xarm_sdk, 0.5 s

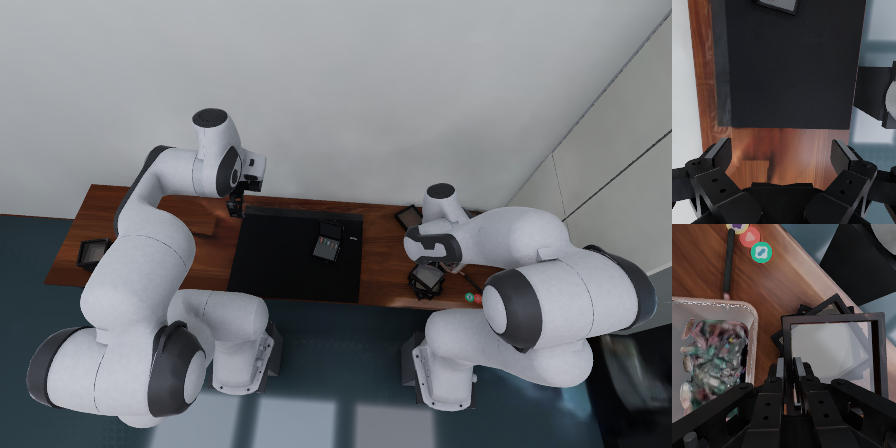R 272 -283 108, -18 -20 -96, -76 65 1, 7. L 330 309 311, 1 2 -100, -100 0 -1, 85. Camera -178 17 1156, 47 3 -88, 7 -100 1
right.set_servo_cartesian([271.9, -283.5, 107.7, 179.5, -15.6, -130.5])
right.set_gripper_position(72)
left.set_servo_cartesian([330.2, 308.7, 310.9, -179.5, 1.3, -90.2])
left.set_gripper_position(850)

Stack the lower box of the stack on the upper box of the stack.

right.set_servo_cartesian([263.6, -291.1, 92.7, 180.2, -15.4, -129.6])
right.set_gripper_position(0)
